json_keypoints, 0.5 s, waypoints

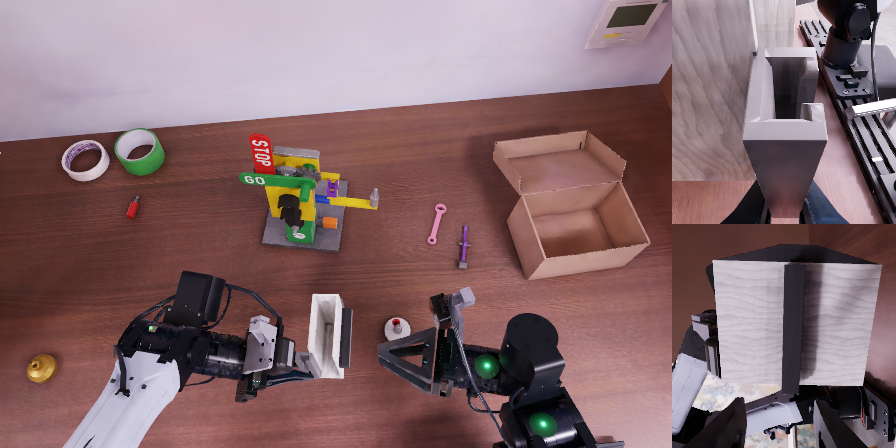R 162 -70 222, 28 95 -12, -6 -11 -99, 34. L 162 44 173, -17 -90 -41, -99 16 6, 13. Camera -1 1 919, 47 -3 -88, -9 -100 -2
{"right": {"points": [128.5, -184.2, 236.1, 163.2, -66.8, 248.6, 159.8, -72.6, 194.9]}, "left": {"points": [182.5, 152.1, 221.5, 146.2, 46.9, 173.7, 178.7, 41.8, 171.7]}}

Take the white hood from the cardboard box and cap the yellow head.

{"right": {"points": [129.2, -171.2, 230.1, 164.0, -53.9, 243.0, 160.0, -59.2, 189.5]}, "left": {"points": [182.3, 152.2, 222.0, 152.4, 45.8, 174.2, 172.1, 42.7, 172.9]}}
